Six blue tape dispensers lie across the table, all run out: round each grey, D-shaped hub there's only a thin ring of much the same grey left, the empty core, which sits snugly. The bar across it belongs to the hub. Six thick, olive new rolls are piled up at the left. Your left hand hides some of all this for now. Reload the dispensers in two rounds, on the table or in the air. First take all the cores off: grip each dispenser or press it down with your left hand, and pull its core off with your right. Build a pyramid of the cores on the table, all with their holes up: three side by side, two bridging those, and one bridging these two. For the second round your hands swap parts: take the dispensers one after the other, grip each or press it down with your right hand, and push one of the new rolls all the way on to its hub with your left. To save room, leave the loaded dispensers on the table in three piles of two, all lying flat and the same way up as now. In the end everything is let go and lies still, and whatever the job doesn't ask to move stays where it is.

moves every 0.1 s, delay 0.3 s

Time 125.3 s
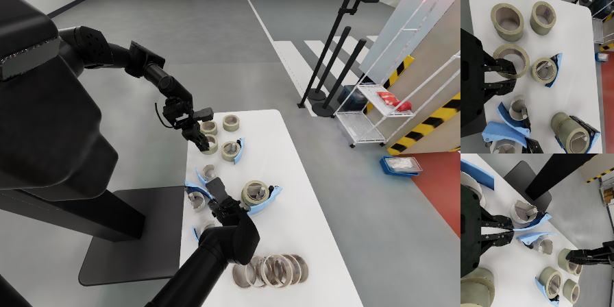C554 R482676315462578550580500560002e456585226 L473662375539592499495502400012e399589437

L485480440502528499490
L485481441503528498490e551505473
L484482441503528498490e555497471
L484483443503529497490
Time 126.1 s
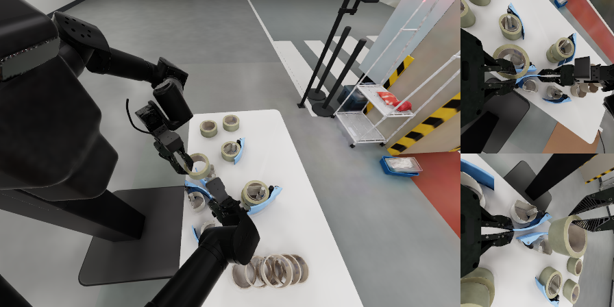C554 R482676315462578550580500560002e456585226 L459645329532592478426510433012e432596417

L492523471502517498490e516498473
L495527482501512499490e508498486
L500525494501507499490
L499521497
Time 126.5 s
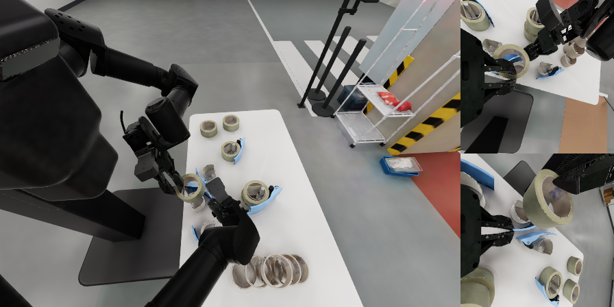C554 R482676315462578550580500560002e456585226 L453648310526592470408514463012e445595400

L499511499e501498500
L500503499e505493501
L503498500
L501499500
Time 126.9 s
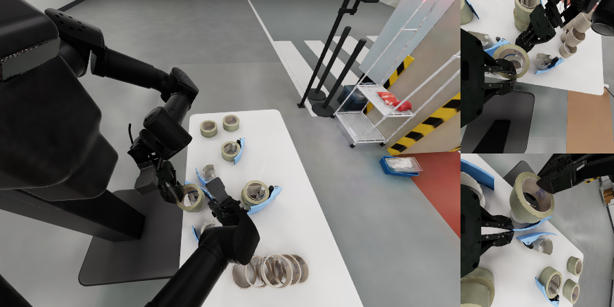C554 R482676315462578550580500560002e456585226 L452657306524592468405515471011e446596398

hold
L502499500
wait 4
L500502501
L500504503
L499506503
L498507501e504494502
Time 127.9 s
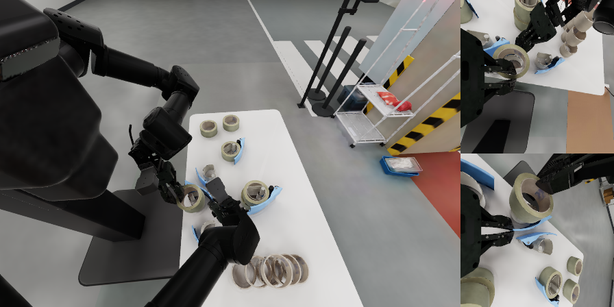C554 R482676315462578550580500560002e456585226 L452658306525592469405515471011e447594398

L501505501e507490502
L506502504
L507500504
L506500504
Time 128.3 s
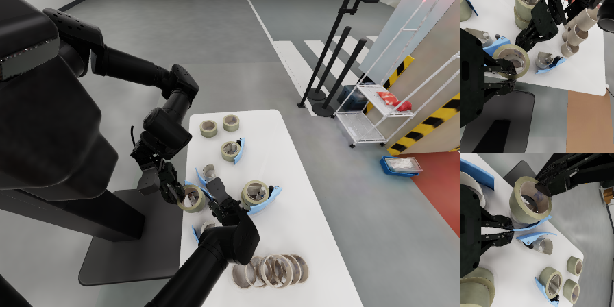C554 R482676315462578550580500560002e456585226 L452660307524592468405515471011e447594399

L505503502500500501490
L502506501499500502490e502494505
L502508501498499503490e501494507
L502506501499499503490
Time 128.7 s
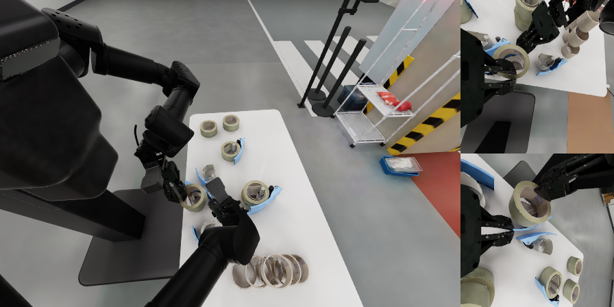C554 R482676315462578550580500560002e456585226 L454660308524592468405515472011e448591401

L501503500
hold
hold
hold
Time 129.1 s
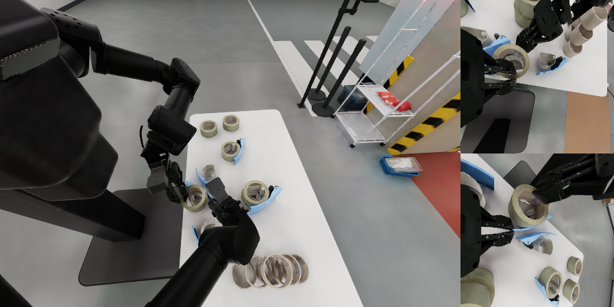C554 R482676315462578550580500560002e456585226 L455662308521592467405511471011e448590403

L499508500496500501490
L499514500493500502490
L499515502495499504490
L498514500496500505490
L499510500498500503514
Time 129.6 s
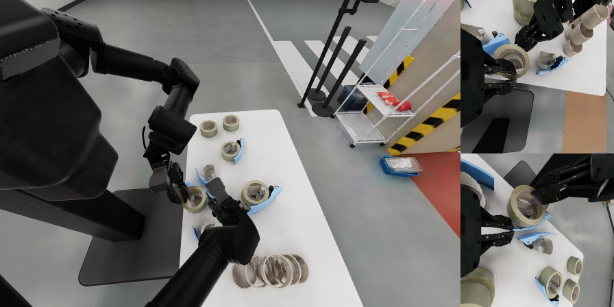C554 R482676315462578550580500560002e456585226 L455665308519591463405508471012e446590405

L500506502500499501514
L498496501500500501512
L499488502500500500505
L501490502500500500483
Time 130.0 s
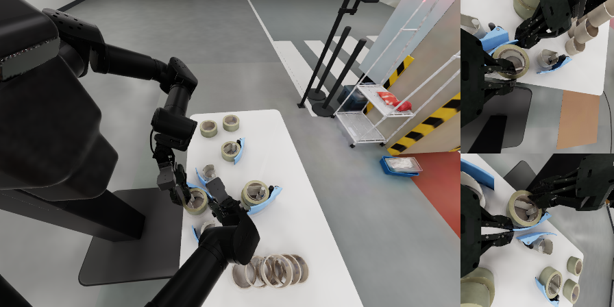C554 R482676315462578550580500560002e456585226 L455669308515590459405503470016e443591409

L501497501500500500482
L500506502501500500487
L500512502
L500511498
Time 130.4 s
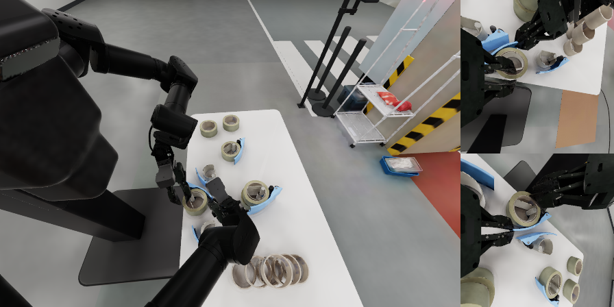C554 R482676315462578550580500560002e456585226 L455666308515590459405502470014e444591409

L502507495
L502496495
L502488498
L502490499
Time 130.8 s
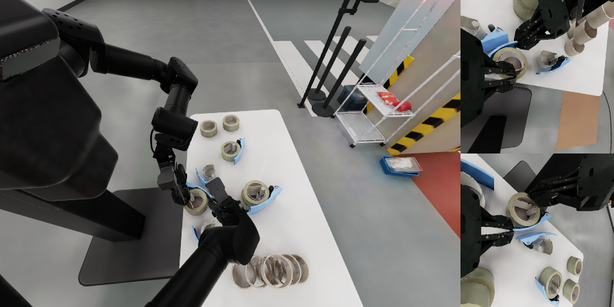C554 R482676315462578550580500560002e456585226 L456668307516590459405503470003e444591408

L501496499
hold
hold
hold
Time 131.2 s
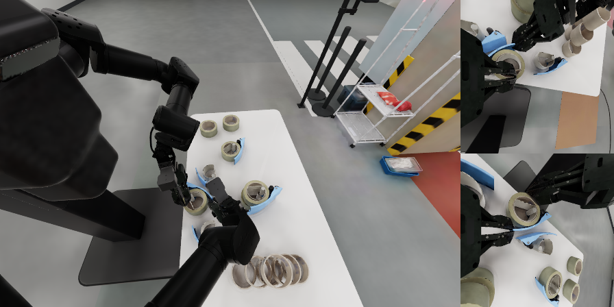C554 R482676315462578550580500560002e456585226 L457665306516590459405503470003e445590406

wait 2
L499494500
L499488500
L506481518499503500532
L510479538500507500532
L518488557501509499525
L517497561500511499509
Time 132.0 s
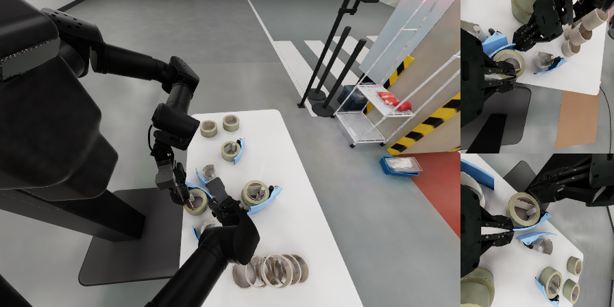C554 R482676315462578550580500560002e456585226 L456662307514590459404502471006e445588409

R500496500 L515503566501511499500
R500492500 L513503566501512500500
R503471496500508500499 L513504567501512501500
R506453492500517500499 L514506568502511500500
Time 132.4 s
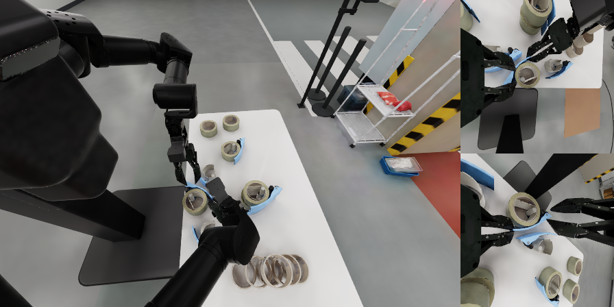C554 R482676315462578550580500560002e456584225 L462659329508590457401502486034e437576426

R511440483501524498499 L515507569502511500500
R513438476501528498499 L514506568501511501500
R519445484501530498499 L516506570502510500500e472496511
R524453497501530498499e483487480 L517506570502510500500e480500507
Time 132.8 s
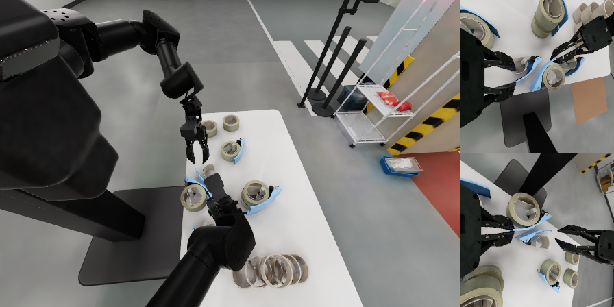C554 R482664313470578555589502546002e453579217 L467660354499590457400501505034e422564441

R525470523501528499499e503506505 L516507568501511501500
R526485543501528499499 L517507570501511500500
R520497561501524499499 L516506570502510500500
R516502568502521499499 L516506569502510500500
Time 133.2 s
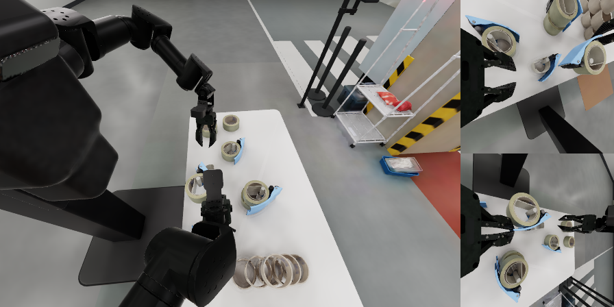C554 R491646309498578562600501503002e446571206 L472661380491591459403501523034e413562445

R514505571502520500499 L515505560502508500500
R513506570502519501499 L512505555502506500500
R513505570503518500499e503543576 L508504541501503500500
R513506569502519500499e496537578 L507504533
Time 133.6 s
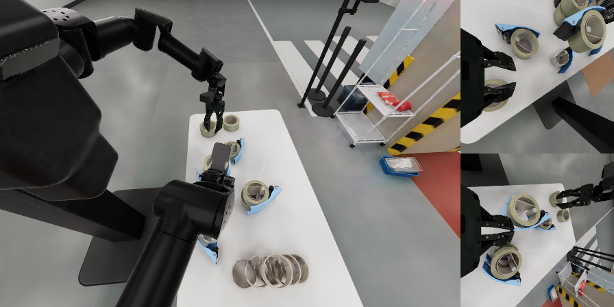C554 R500647330522579558594499466002e454583222 L479663405484591461408501539034e416563443

R510508561503517502499 L503503517
R508509553503514502499 L500501507
R509513532501510500499 L499500501
R504515521501504500499 L499500501
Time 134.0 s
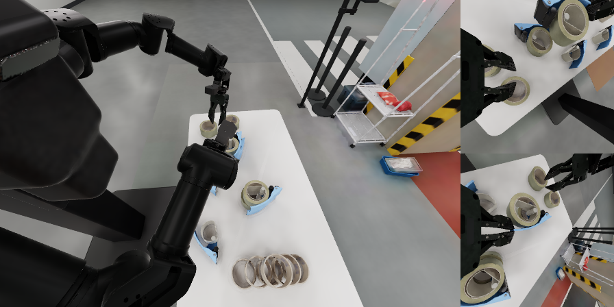C554 R507651355537578550581498442002e456598249 L482664420483591463410500543034e422565441

R503510508e503497504
R501503503e504496500
R504497500
R504497498
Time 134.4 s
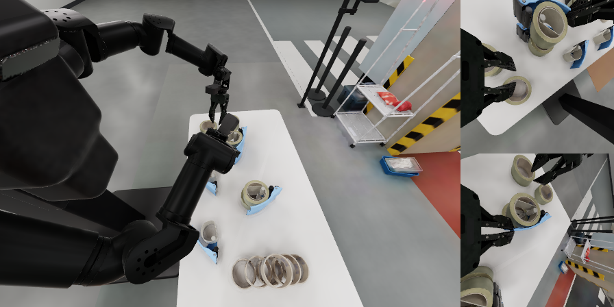C554 R509657366542578547574500433002e454601263 L482664421483591463410500543034e422566440

R504497499
R503497500
R503497500
R502498500
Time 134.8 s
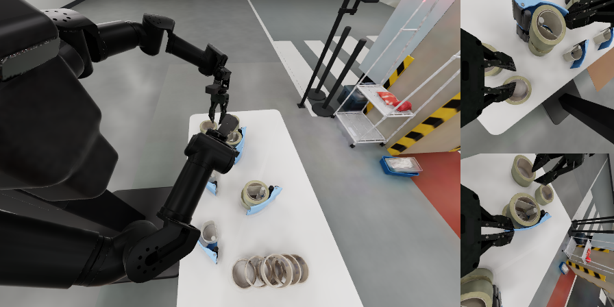C554 R509657367542578547575500433002e455600263 L482664421483591463410500543034e422566440

hold
hold
hold
hold
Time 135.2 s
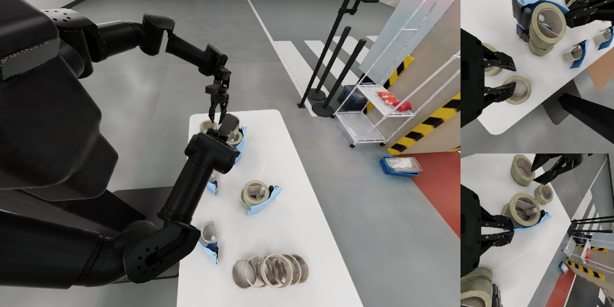C554 R509657367542578547574500433002e455600263 L482664421483591463410500543034e422566440

R498506498 L496511496
R497512496 L493521492500501500500
R495516496 L492523490
R496514498 L495518491
R498508500500500501514 L498510496500500500466
R498505499499501501510e505495497 L499504499500500501466
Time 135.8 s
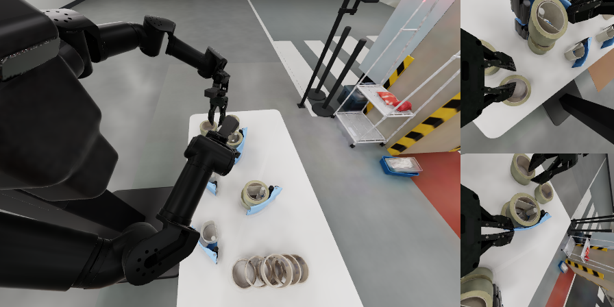C554 R510659366543577547574500433002e454601262 L481669419483591463410500543034e422567440

R487484487499500501508e504495484 L500501500500500500475
R478466473 L500500499500500500489
R481471472499488500540 L500500499500500500489
R483489475499477501540 L500500499500501500489
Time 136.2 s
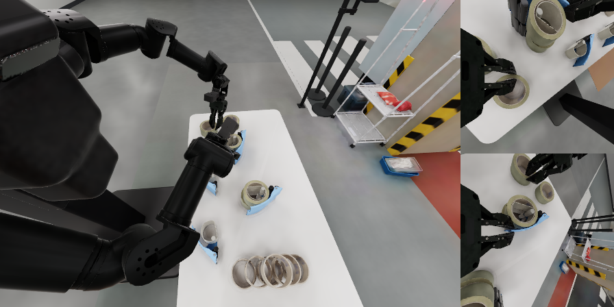C554 R508659366542578547574501432010e455600260 L480672418482591463410500543012e423569439

R491502471497473499540
R492508472496472499527
R492513472495472500515
R492514473495473500507
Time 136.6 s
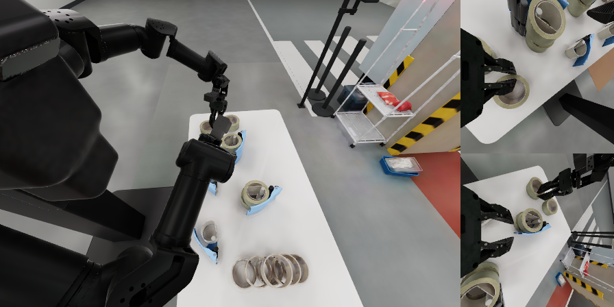C554 R500650357530578555587502450044e458594248 L480672418482591463410500544012e423569439

R492517472495473499500
R492518472495472499500
R493519471495473500500
R494519472495473499500
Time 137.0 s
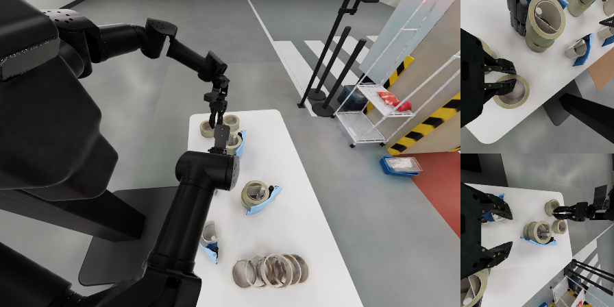C554 R495652349506579560599500490064e463582237 L480672418482591463410500544012e423569439

R494519472496473499500
R493518473496473499500e502500504
R493518474496473499500
R491517477496473499500
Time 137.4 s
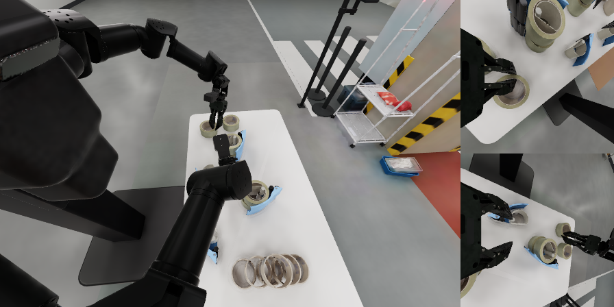C554 R492657340483582555595499531064e466574235 L480672417482591463410500544012e423569439

R492517477496480499500
R495514480498486499500
R497510487498493500500
R499507494
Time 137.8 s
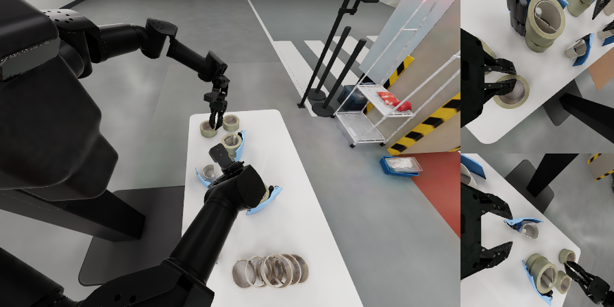C554 R488662331465584542576499565064e467574237 L480672417482591463410500544012e423569439

R498505498
R499504497
R498504497
R498504497
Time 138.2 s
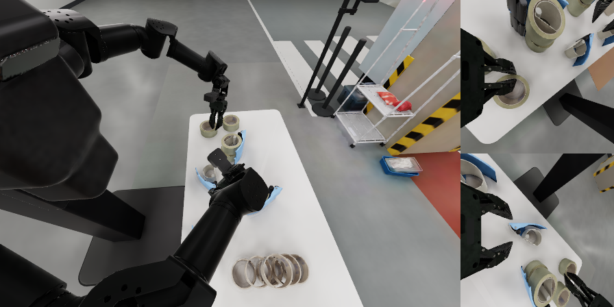C554 R487664328462585538569499572064e467575239 L480672417482591463410500544012e423569439

R499503498
R499502498
hold
hold
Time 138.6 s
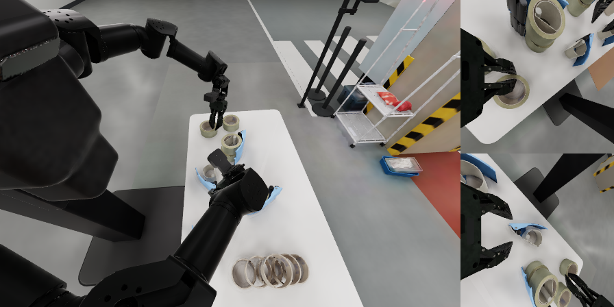C554 R487665327462585537570500572064e467575239 L480672417482591463410500544012e423569439

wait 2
R495510503501501500500 L500496500
R489521507 L500492500
R486525509 L501474491501494501490
R488523511 L504457482501488501490
R492517509 L508450461500483501490
